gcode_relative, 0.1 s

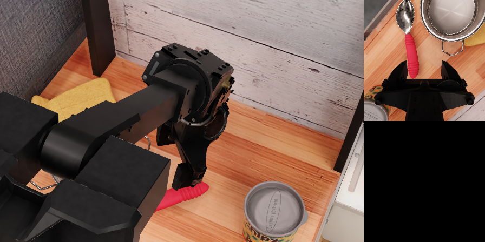R 296 31 56, -10 16 -98, 72 69 4, 55. Camera -8 -122 620, 52 25 -82, 43 -90 0

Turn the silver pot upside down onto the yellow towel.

G91 G1 X3.2 Y3.5 Z3.2 A1.3 B0.3 C0.5 S55.6
